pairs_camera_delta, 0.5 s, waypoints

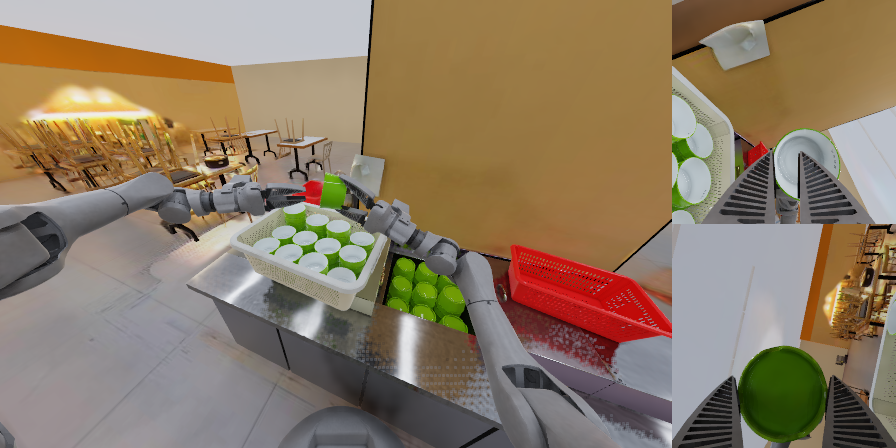R 10 -94 584, -82 -53 23, -19 62 76, 106. L -111 -95 605, 96 -12 24, 11 -62 -77, 28. Base. Camera 729, 0 -84 -54

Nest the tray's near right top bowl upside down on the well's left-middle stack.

R: position x=+96 y=+35 z=+8 rotation rx=+1.2 ry=+13.1 rz=-23.7 grip=-6 | L: position x=-21 y=+7 z=-19 rotation rx=+0.0 ry=-0.2 rz=+0.3 grip=+2 | base forward=+0 left=+0 turn_left=+0.0
